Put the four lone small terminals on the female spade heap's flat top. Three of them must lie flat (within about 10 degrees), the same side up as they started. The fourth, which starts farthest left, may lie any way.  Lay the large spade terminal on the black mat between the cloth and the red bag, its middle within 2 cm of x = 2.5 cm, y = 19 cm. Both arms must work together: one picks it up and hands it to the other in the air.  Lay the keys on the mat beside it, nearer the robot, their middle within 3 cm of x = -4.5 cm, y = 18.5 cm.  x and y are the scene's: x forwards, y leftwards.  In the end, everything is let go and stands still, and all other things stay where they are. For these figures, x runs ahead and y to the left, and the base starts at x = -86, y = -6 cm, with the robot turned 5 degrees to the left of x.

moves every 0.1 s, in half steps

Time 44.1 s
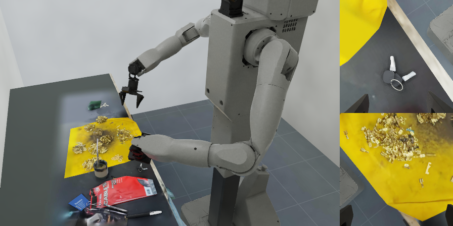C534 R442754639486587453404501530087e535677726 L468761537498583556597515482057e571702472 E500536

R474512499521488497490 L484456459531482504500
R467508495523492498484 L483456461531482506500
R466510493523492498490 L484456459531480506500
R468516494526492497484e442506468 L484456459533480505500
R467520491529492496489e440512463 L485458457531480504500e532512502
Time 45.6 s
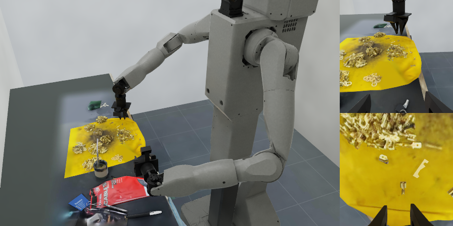C534 R430773636500600500401500512022e507686706 L469741521466512593594502534053e594712475 E500536

R493512492 L485470475511490505500
R500512500 L483470474509490504500
R500514504 L484470477509490504500
R501514503 L484470477509490504500
R503514499 L483474479506492505500
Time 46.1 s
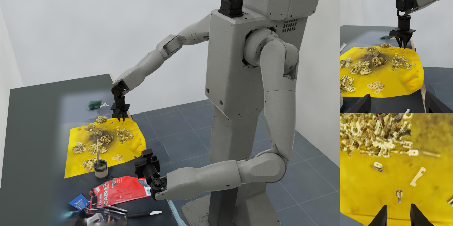C534 R429776636500600500401501512022e506688704 L469738518461502592592497540053e597713476 E500536

R503508499 L484476483502494505500
L483478485498496504500
L483478485496496505500
L481478484496496505500
L482478483497496505500
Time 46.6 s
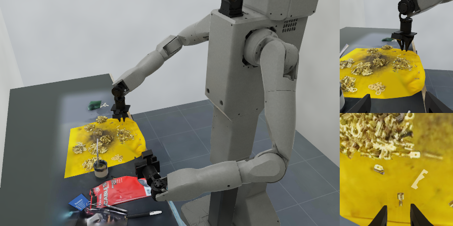C534 R430777635500600500401501512022e507688704 L469737517459500591591497541053e597714476 E500536

L488482488
L492488494
L496494498
L498496499
L498496499
L498496499
L498496499
L500496500
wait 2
R500508504
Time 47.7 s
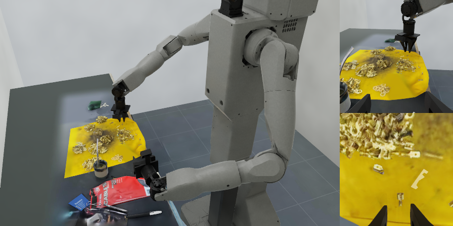C534 R429777636500600500401500512022e507689703 L468736516458500591591499542053e596713476 E500536

R499518506
R501520507
R503516504
R502508501
R500506500
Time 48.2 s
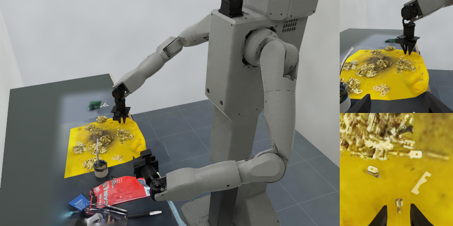C534 R429781637500600500401500512022e507690703 L468736516458500591591499542053e596713476 E500536

R500508500
R500508500
R501506498
R500506500
hold
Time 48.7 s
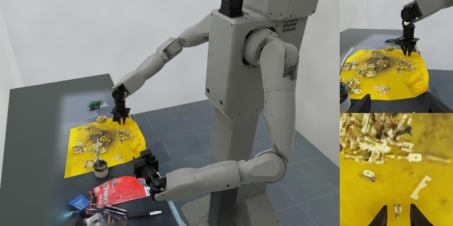C534 R429783637500600499401500512022e508691702 L468736516458500591591499542053e596713476 E500536

Re506508496
Re506508496
R507506499
hold
R504502502502502501488
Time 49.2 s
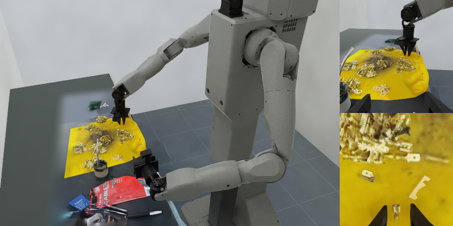C534 R429783637500600499401500513019e508692701 L468736516458500591591499542053e596713476 E500536

R502502501502502501488
R500500500502500501494
R496500500
R495500502
R495500502
R495500502501500503490
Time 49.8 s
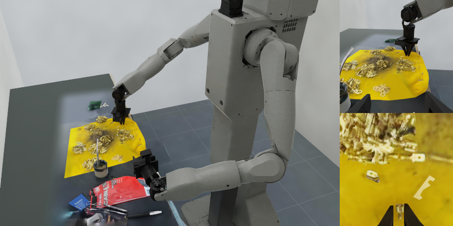C534 R430783637501600500401501514008e508692701 L468736516458500591591499542053e596713476 E500536

R496500503501500503490
R492498503500500504495
R495500502501498503495
R495500502501498503495
R495498502
R495500502
R495498502
R495498502
R494500504
R495500502
R495498502
R495498502
R495500502
R494500504
R495498502
R495498502
R495500502
R485466504
R473434505
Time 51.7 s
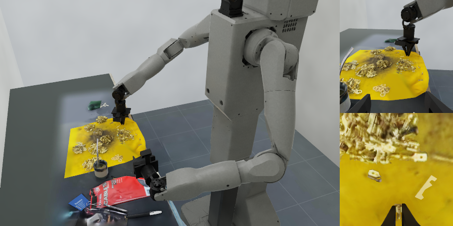C534 R430782637502600500401502513006e508692701 L468736516458500591591499542053e596713476 E500536

R446416512501498503495
R412406514499496502495
R400430511
R407460514500498504495
R422480512500496500495
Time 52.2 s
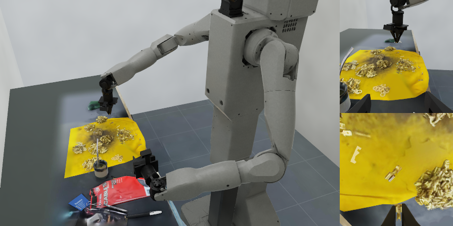C534 R410768642498600501400498509006e499686698 L468736516458500591591499542053e596713476 E500536

R464494496
R459492494
R452492499498498499495
R443490504
R454490498498498499495
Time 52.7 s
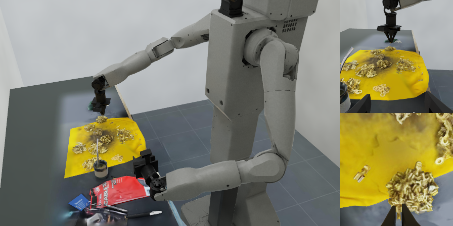C534 R399770643499600501400499507006e493688691 L468736516458500591591499542053e596713476 E500536

R468490498
R484502497
R494508495
R497512496
R497510496
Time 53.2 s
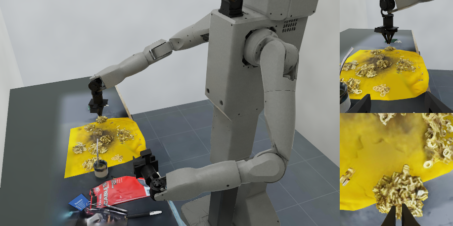C534 R396773643500600501400500506006e491689686 L468736516458500591591499542053e596713476 E500536

R493506497
R490504498
R493504497
R495502496
R495496496
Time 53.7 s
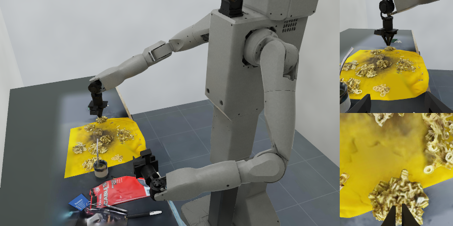C534 R396775643501600501400501507006e491690684 L468736516458500591591499542053e596713476 E500536

R495492497
R495490497
R495490497
R496490498
R496492498
R498494499
R499496502
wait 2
R498508495
R496520489498498499495
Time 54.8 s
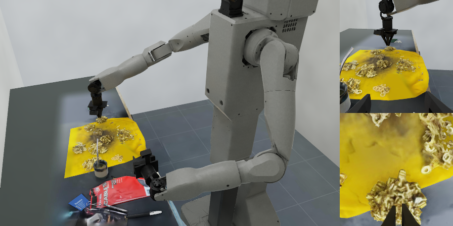C534 R395776643500600500400500506006e490690683 L468736516458500591591499542053e596713476 E500536

R496516489
R500510491
R499502497499500502514
hold
hold
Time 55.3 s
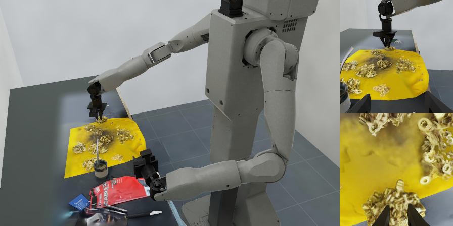C534 R394778642500600500400500506018e490691681 L468736516458500591591499542053e596713476 E500536

R499500502500500500492
R500500500500500500491
R500498500500500500495
hold
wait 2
R499498502500502500505
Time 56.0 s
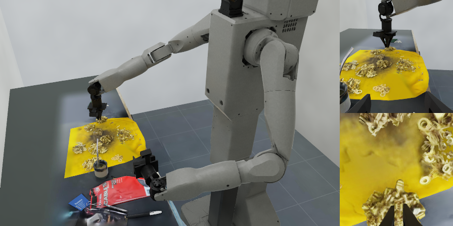C534 R394778642500600500400500505009e490691681 L468736516458500591591499542053e596713476 E500536

R500498500500502500505
hold
hold
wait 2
R503482499
R503466499
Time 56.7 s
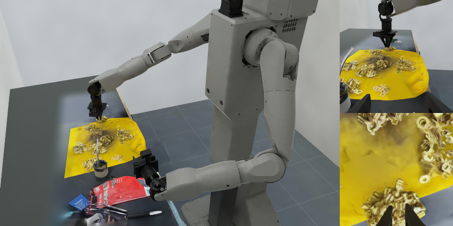C534 R394777641500600500400500506012e490691682 L468736516458500591591499542053e596713476 E500536

R529464485500486500500
R554468479501474498500
R553484485502478496500
R558494485502480496500
R565494480502476496500
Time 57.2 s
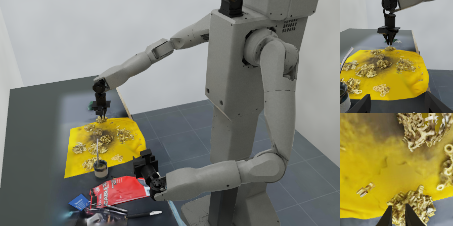C534 R403771635498600499401498490012e493688690 L468736516458500591591499542053e596713476 E500536

R567496476502474496500
R565496480502474496500
R567494476501470498500
R558496481501474498500
R559498482501476498500
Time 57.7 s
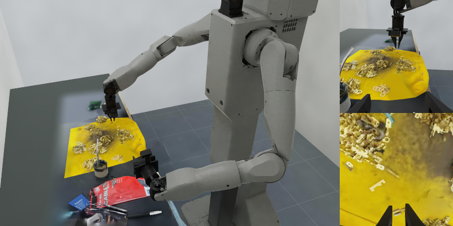C534 R418770628499600499406499467012e497686697 L468736516458500591591499542053e596713476 E500536

R564498477501472498500
R558498481503476499500
R558498476503476499506
R563496474501472498506
R558496476501474498500
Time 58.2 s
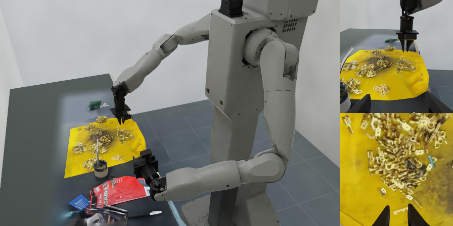C534 R433770620500600499416499446017e500685700 L468736516458500591591499542053e596713476 E500536

R559498479501476498500
R563498474500472500500
R559498477501474498500
R551502480503476499500
R541502484502478501500
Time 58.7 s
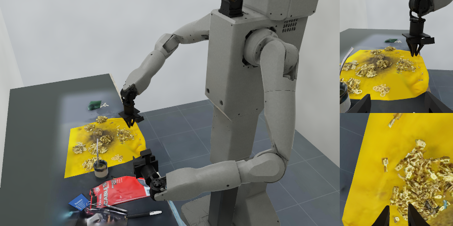C534 R445771615500600499428499431018e501685702 L468736516458500591591499542053e596713476 E500536

R535500486500480500500
R528500491501486498500
R516510499
R508516502
R508518502
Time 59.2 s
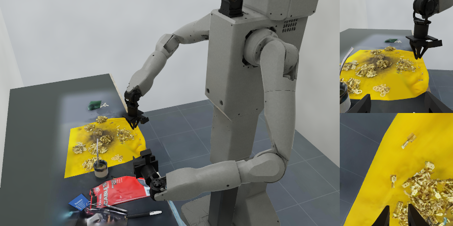C534 R450773612500600499435499424018e502685702 L468736516458500591591499542053e596713476 E500536

R510516498
R507514499
R505514498
R504514500
R504510500
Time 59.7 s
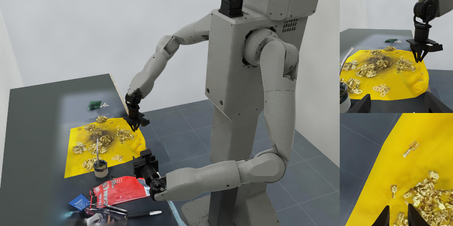C534 R451776612500600499435499424018e502687701 L468736516458500591591499542053e596713476 E500536

R504506500
hold
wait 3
R507508503
R509516504
R511518505
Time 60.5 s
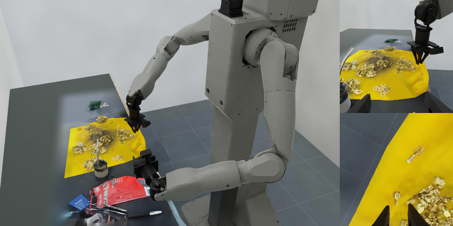C534 R452779612500600500435499424018e503688701 L468736516458500591591499542053e596713476 E500536

R509516504
R506508501
R502506501
R500510500
R500508500
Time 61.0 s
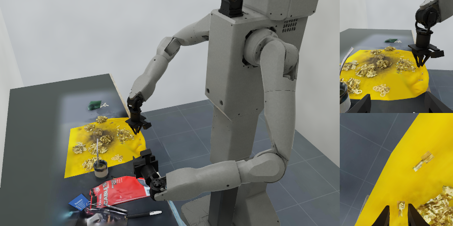C534 R453782613500600500435500424018e504689701 L468736516458500591591499542053e596713476 E500536

R503506499
R501506498
hold
hold
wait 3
R502500501500500500491
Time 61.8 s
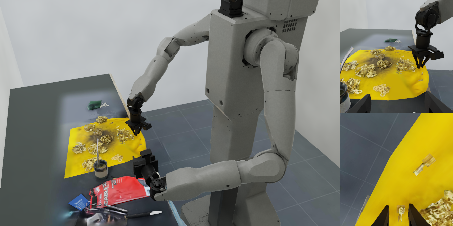C534 R453783612500600500435500424018e504689700 L468736516458500591591499542053e596713476 E500536

R500500500500500500491
hold
R497500496
R497500496
R497500496
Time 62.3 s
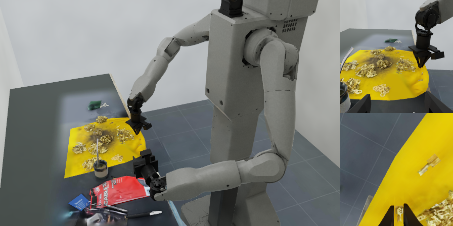C534 R454783613501600501435501424009e504689700 L468736516458500591591499542053e596713476 E500536

R497500496497500501491
R497500496497500501491
R496500494496500503495
R495500496496500503495
R495500496496500503495
R495500496
R496500494
R495500496
R495500496
R495500496
R496500494
R495500496
R495500496
R495500496
R495500496
R495500496
R495500496
R495500496
R487472500498506504495
R478444505498510504495
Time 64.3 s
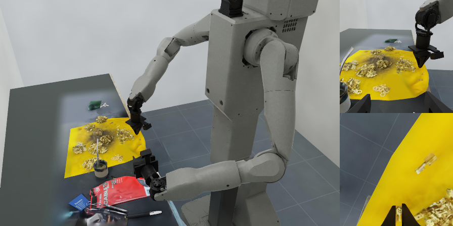C534 R453783613500600500435500424006e504689700 L468736516458500591591499542053e596713476 E500536

R453428524500522500495
R429422542501532498495
R417438545502534501495
R430458546504530500495
R455474534504522495495
